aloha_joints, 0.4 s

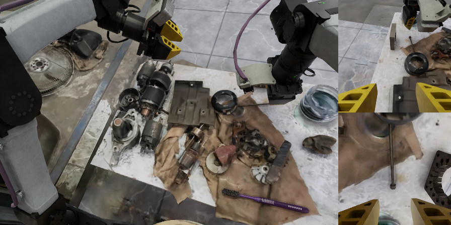R joints 25 140 130 -73 -3 -84, 455 -92 71, 9 10 -99, 94 32 12, 32. L joints -2 123 107 -52 57 64, 472 155 181, 17 -85 -50, -98 -21 2, 39. Camera 95 -23 561, 42 30 -86, 33 -93 -16
[-0.036, 2.149, 1.871, -0.914, 1.000, 1.114, 0.42, 0.431, 2.444, 2.271, -1.270, -0.051, -1.469, 0.34]

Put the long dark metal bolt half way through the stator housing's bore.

[-0.036, 2.155, 1.871, -0.914, 0.993, 1.108, 0.42, 0.427, 2.465, 2.288, -1.273, -0.064, -1.473, 0.33]
